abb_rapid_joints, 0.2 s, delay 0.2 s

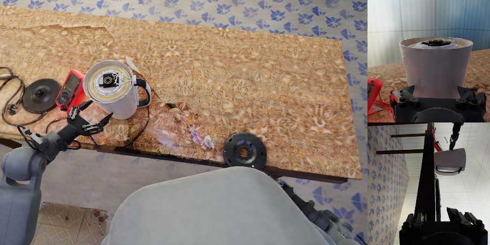R joints 27 -52 -122 106 -75 24 68, 160 -328 4, 83 55 -3, 2 2 100, 44. L joints 65 -34 -36 -117 -47 28 33, 489 179 123, 64 -72 -26, -75 -67 0, 89. Camera 89 -24 842, 36 -8 -93, -22 -98 0
T_ROB_R: MoveAbsJ [27.0,-51.6,-121.7,106.3,-75.4,23.5,67.7], vmax, fine, tool0;
T_ROB_R: g_MoveTo 44.2;
T_ROB_L: MoveAbsJ [65.1,-34.1,-36.5,-116.7,-47.0,28.0,32.8], vmax, fine, tool0;
T_ROB_L: g_MoveTo 89.4;

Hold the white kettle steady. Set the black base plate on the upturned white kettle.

T_ROB_R: MoveAbsJ [28.1,-51.0,-122.0,107.2,-74.9,23.6,66.4], vmax, fine, tool0;
T_ROB_R: g_MoveTo 34.0;
T_ROB_L: MoveAbsJ [63.4,-32.2,-33.3,-116.2,-49.0,26.8,30.5], vmax, fine, tool0;
